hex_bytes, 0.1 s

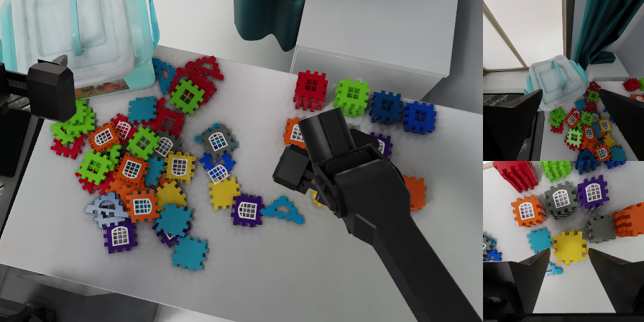R 146 712 144, 9 97 24, 90 2 -43, 59. L -267 503 268, 18 62 76, 97 1 -23, 86. Camera 785, 0 97 25, 100 0 0

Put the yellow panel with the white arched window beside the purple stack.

80D7FC7DA8008008004FB800800800800800800000
